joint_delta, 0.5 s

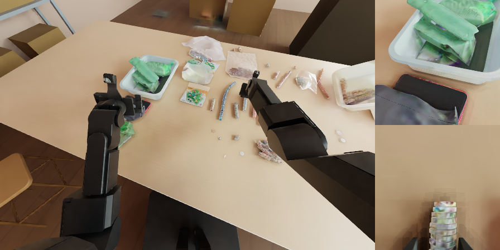R joints -42 12 15 -38 -23 -19 49, 738 -324 14, 46 -17 -87, -34 -94 0, 28. L joints 1 -10 2 114 3 1 -51, 561 265 196, 91 8 -41, 4 -99 -12, 99. Torso joints 60. Base. Camera 218 25 562, 50 0 -86, -1 -100 0

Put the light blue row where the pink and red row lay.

R503499497482497500517482 B500500500
